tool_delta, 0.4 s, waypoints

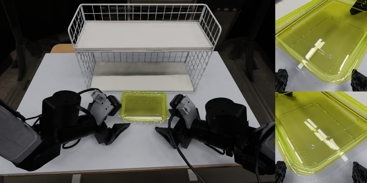R 98 445 240, -68 51 52, 61 0 79, 80. L -45 439 249, 73 46 51, 57 0 -82, 75. Camera 464, 2 78 63, 100 -2 0

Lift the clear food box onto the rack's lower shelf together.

R515498522496500502501 L510507524498499499501
